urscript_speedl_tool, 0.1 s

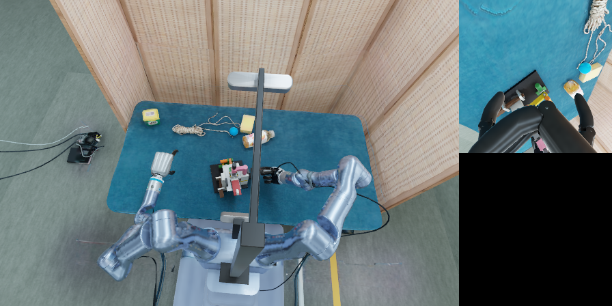R 156 1163 530, -85 -9 52, 22 84 50, 88, tips -41 82 131, -51 153 137, -53 87 95, -55 85 65, -70 83 53. L -240 1119 547, 54 77 33, 19 -49 85, 87, tips 29 82 135, 43 154 140, 38 76 82, 48 74 63, 62 70 51. Camera 1297, 2 88 47, 100 -2 0

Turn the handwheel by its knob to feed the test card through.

speedl(in_tool([-0.036, -0.056, -0.051, 0.00, 0.00, 0.00]), a=5) # right
rq_move(1) # right
set_thumb([0.000, 0.000, 0.000]) # right
set_index([0.000, 0.000, 0.000]) # right
set_middle([0.000, 0.000, 0.000]) # right
set_ring([0.000, 0.000, 0.000]) # right
set_little([0.000, 0.000, 0.000]) # right
speedl(in_tool([0.000, 0.000, 0.000, 0.00, 0.00, 0.00]), a=5) # left
rq_move(12) # left
set_thumb([0.000, 0.000, 0.000]) # left
set_index([0.000, 0.000, 0.000]) # left
set_middle([0.000, 0.000, 0.000]) # left
set_ring([0.000, 0.000, 0.000]) # left
set_little([0.000, 0.000, 0.000]) # left
